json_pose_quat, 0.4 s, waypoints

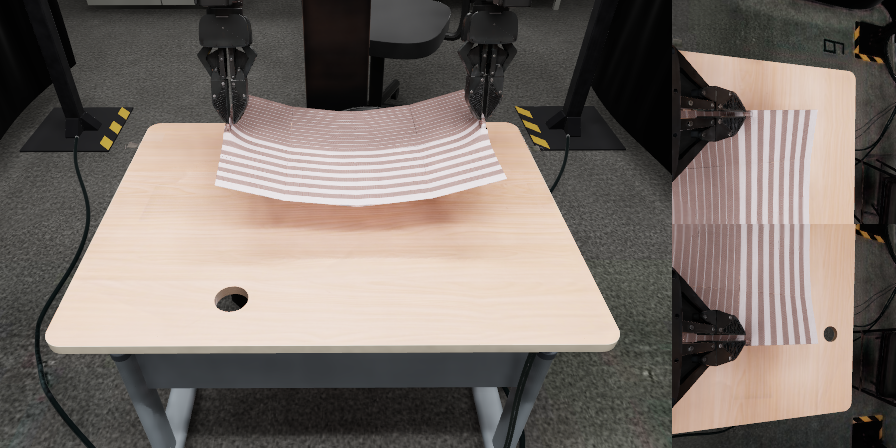R 265 -186 157, 34 0 -94, 2 -100 1, 9. L 256 238 157, 35 0 -94, 2 -100 1, 9. Camera 1074 -10 607, -76 0 -65, 1 100 0
{"right": {"position": [0.265, -0.186, 0.157], "rotation": [0.002, 0.985, 0.011, 0.175], "gripper": 0.009}, "left": {"position": [0.256, 0.238, 0.157], "rotation": [0.002, 0.984, 0.011, 0.178], "gripper": 0.009}}

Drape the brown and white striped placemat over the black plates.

{"right": {"position": [0.197, -0.165, 0.153], "rotation": [-0.001, 0.985, 0.012, 0.171], "gripper": 0.000}, "left": {"position": [0.189, 0.259, 0.154], "rotation": [-0.001, 0.985, 0.010, 0.175], "gripper": 0.000}}
